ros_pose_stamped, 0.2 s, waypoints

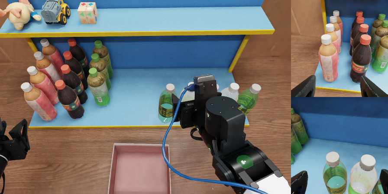R 339 -141 284, 92 20 -34, 21 -98 -1, 81. L 261 328 276, 96 8 -28, 8 -100 0, 50. Camera 24 -21 741, 56 0 -83, -2 -100 -1
right_pose: {position: {x: 0.3392, y: -0.1413, z: 0.2837}, orientation: {x: -0.815, y: -0.085, z: -0.569, w: 0.065}}
right_gripper: {position: 0.0813}
left_pose: {position: {x: 0.2608, y: 0.3280, z: 0.2757}, orientation: {x: -0.799, y: -0.033, z: -0.600, w: 0.027}}
left_gripper: {position: 0.0501}

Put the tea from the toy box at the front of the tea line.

right_pose: {position: {x: 0.3088, y: -0.2181, z: 0.2683}, orientation: {x: -0.819, y: -0.038, z: -0.572, w: 0.027}}
right_gripper: {position: 0.0932}
left_gripper: {position: 0.0506}
